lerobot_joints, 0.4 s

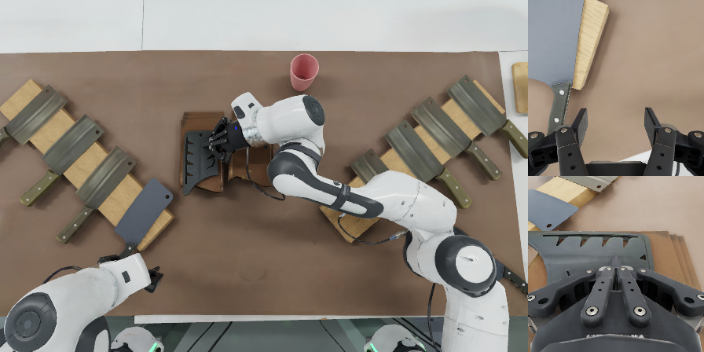R joints 166 -92 -91 -75 -56 133 -38, 619 153 63, -8 79 -61, 99 0 -14, 1. L joints 3 -47 -28 -160 -24 117 20, 300 295 118, 2 -2 -100, -38 -93 1, 63. Camera 436 -8 860, 12 0 -99, -1 -100 0
{"right_j1.pos": 165.6, "right_j2.pos": -92.4, "right_j3.pos": -91.3, "right_j4.pos": -75.2, "right_j5.pos": -56.5, "right_j6.pos": 133.2, "right_j7.pos": -38.1, "right_grip.pos": 1, "left_j1.pos": 3.0, "left_j2.pos": -47.3, "left_j3.pos": -27.9, "left_j4.pos": -160.5, "left_j5.pos": -24.2, "left_j6.pos": 117.1, "left_j7.pos": 19.9, "left_grip.pos": 72}

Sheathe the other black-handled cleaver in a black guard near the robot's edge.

{"right_j1.pos": 165.4, "right_j2.pos": -92.3, "right_j3.pos": -91.5, "right_j4.pos": -75.3, "right_j5.pos": -56.6, "right_j6.pos": 133.0, "right_j7.pos": -37.9, "right_grip.pos": 0, "left_j1.pos": 3.6, "left_j2.pos": -50.6, "left_j3.pos": -16.1, "left_j4.pos": -166.6, "left_j5.pos": -18.0, "left_j6.pos": 120.8, "left_j7.pos": 37.4, "left_grip.pos": 72}
